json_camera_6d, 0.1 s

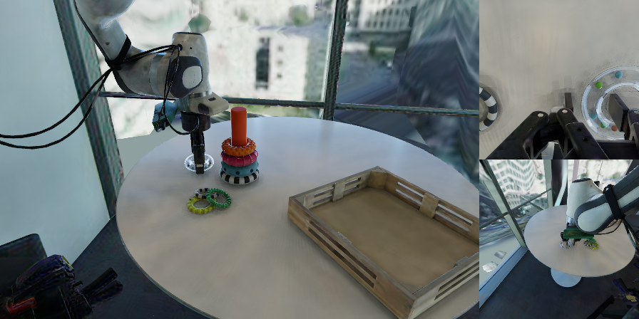R -111 18 894, 1 88 47, -16 -46 87, 43. Camera 458, 0 -88 -48
{"arm": {"position": [-0.111, 0.018, 0.894], "rotation": [-0.987, 0.081, -0.139, -0.161, -0.462, 0.872], "gripper": 0.043}}

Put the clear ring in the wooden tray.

{"arm": {"position": [-0.111, 0.017, 0.894], "rotation": [-0.987, 0.082, -0.139, -0.161, -0.464, 0.871], "gripper": 0.040}}
